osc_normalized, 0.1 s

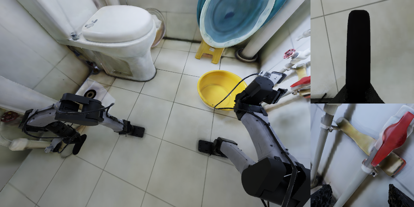R 297 -445 278, 50 -86 -11, -73 -49 48, 60. L -140 509 153, -31 -23 -92, 26 92 -31, 13. Camera -82 5 734, 40 19 -90, 22 -97 -10

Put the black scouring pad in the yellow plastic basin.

[-0.063, -0.065, -0.010, -0.204, 0.223, 0.032, -0.29, 0.163, -0.050, 0.024, -0.028, -0.048, -0.313, 1.00]
